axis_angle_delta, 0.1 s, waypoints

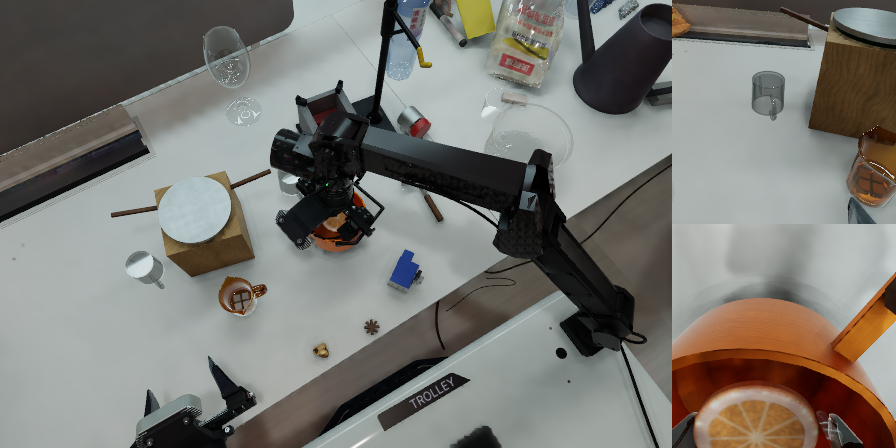R 378 -24 58, 0 -1 -100, 98 21 0, 57. L 240 308 112, 98 0 -22, 1 -100 2, 86. Camera 117 126 771, 32 -18 -93, -48 -87 1

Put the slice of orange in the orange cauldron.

right position: 0.2 0.0 -0.4; rotation: 0.71 -0.69 -0.12 1.0; gripper: 6.9
left position: 0.0 0.0 0.0
